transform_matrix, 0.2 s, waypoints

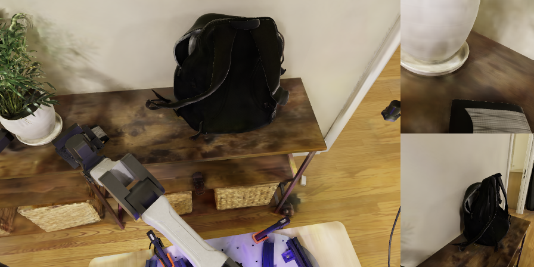R 555 406 27, 81 44 -40, 53 -83 16, 74. Camera -70 93 999, 54 -9 -84, -16 -99 1
matrix: 0.263 0.529 0.807 0.555 0.341 -0.833 0.436 0.406 0.903 0.161 -0.399 0.027; gripper: 0.074

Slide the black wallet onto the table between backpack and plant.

matrix: 0.251 0.508 0.824 0.546 0.453 -0.814 0.363 0.402 0.855 0.282 -0.435 0.022
